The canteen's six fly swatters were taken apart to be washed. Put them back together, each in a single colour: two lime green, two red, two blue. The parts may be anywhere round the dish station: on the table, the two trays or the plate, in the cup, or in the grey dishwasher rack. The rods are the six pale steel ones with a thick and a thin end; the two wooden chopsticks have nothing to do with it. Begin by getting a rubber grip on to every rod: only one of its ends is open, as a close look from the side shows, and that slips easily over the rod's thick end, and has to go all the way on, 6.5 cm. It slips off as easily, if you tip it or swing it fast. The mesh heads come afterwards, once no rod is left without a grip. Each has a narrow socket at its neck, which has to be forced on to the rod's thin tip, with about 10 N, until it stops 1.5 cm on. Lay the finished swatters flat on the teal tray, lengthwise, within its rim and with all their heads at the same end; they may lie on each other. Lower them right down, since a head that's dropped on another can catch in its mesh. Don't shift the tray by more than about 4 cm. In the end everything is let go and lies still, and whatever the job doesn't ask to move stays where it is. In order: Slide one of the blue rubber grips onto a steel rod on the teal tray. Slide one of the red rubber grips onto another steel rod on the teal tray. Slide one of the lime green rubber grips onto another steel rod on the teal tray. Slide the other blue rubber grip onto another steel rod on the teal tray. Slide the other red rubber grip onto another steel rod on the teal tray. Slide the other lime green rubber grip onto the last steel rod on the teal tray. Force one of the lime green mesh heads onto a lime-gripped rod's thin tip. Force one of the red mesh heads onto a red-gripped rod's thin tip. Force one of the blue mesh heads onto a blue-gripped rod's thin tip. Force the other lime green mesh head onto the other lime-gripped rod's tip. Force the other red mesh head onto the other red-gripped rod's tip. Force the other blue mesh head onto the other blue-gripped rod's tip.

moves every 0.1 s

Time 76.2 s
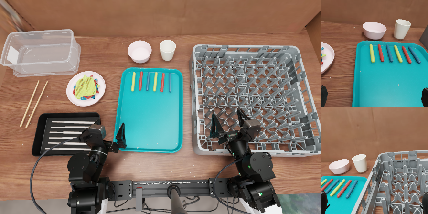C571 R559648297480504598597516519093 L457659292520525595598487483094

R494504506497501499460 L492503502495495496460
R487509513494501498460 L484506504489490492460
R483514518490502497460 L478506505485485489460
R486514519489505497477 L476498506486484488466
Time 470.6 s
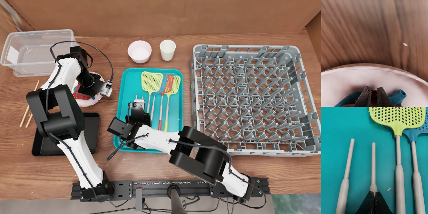C571 R480695315508566574600494495000 L426696337501600497472497404008

R489461503497499505500 L499464504
R496452504497498515500 L508457504506500497493
R501443506497498524500 L515450507511500495493
R509438508496498529500 L529448510517502490493
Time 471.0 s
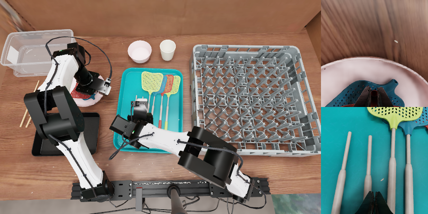C571 R483691313501573568600502497000 L427689337503600498472499404008

R512439511497498531500 L541451510520504487493
R506453508498497522500 L534466507515503488493
R507459504497496521500 L541472506514505487493
R508458504497495524500 L547474507516507485493
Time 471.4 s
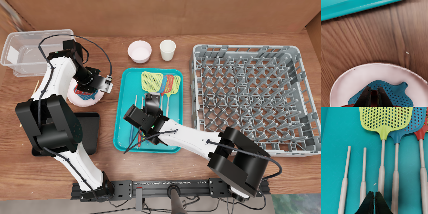C571 R488684313485576563597523496000 L434682338513598513471516406008

R506458505499496520500 L541474505513506488493
R505452508500496522500 L545469505515507487493
R506452507499496525500 L548468507517508486493
R506457505500496520500 L540472503513507488493
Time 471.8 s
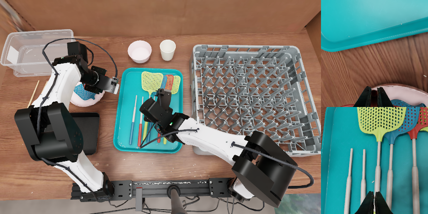C571 R494679314471576558592540494000 L445679340524594524467531411008

R507454506500496522500 L544470503513507486493
R508452505500496525500 L547469504516506485493
R506457504501496521500 L541472502513505487493
R507454505500496523500 L544469500512505485493
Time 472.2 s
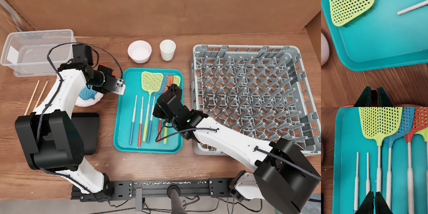C571 R499674315457573553583555493000 L454675342534587535466546418008

R508453504499496525500 L547468503514506484493
R507456504500497521500 L540472500511505486493
R506453503501496523500 L544470498512506485493
R508451502500496526500 L547468500514506484493
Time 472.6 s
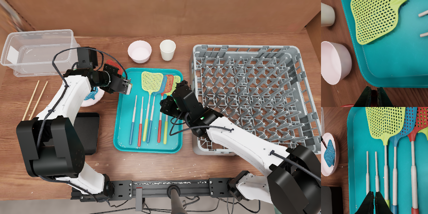C571 R504670315444567549572568490000 L464672344544578545469560427008

R508456502501497521500 L540471497510505487493
R508453501500496523500 L543470496510506485493
R510452501500495526500 L546469498513506484493
R509456501501496521500 L539472496510506486493
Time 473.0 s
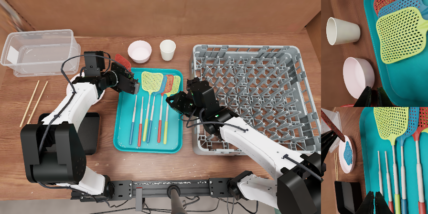C571 R509665316432558545558580485000 L474668346554566552473573437008

R508455499501495522500 L542472493509507485493
R509453500500495525500 L545469496512507484493
R509457501501496520500 L538472493508506487493
R507458499500495521500 L540473490508507486493
